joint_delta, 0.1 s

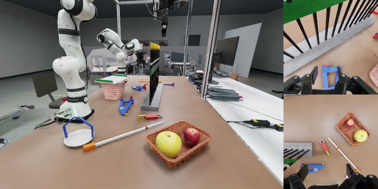R joints 1 5 -3 -78 0 81 -1, 560 -540 526, -3 0 -100, -1 -100 0, 88. L joints 5 -45 -50 -162 -74 142 49, 343 240 268, 33 -40 -85, -60 -78 14, 49. Camera 556 -1301 454, -14 94 -32, 99 14 0

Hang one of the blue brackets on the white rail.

L494536408478388606541501
